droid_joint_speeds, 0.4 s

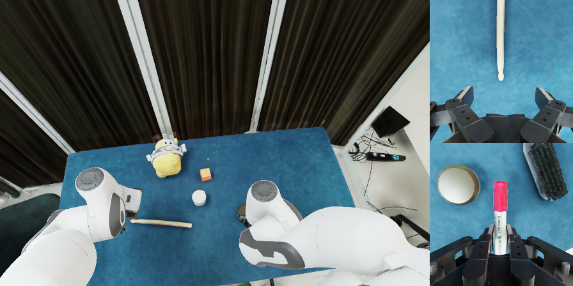R joints 47 -12 -33 -170 -16 153 10, 275 -160 72, -10 -5 -99, -42 -90 9, 15. L joints 11 -16 -5 -164 -2 148 62, 348 293 134, 0 0 -100, -99 15 0, 85. Camera 66 -2 1110, 49 -3 -87, -7 -100 -1

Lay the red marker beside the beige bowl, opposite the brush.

[0.36, 0.24, -0.03, 0.33, 0.24, -0.08, -0.38, 1.00, 0.00, 0.00, 0.00, 0.00, 0.00, 0.00, 0.00, 0.00]
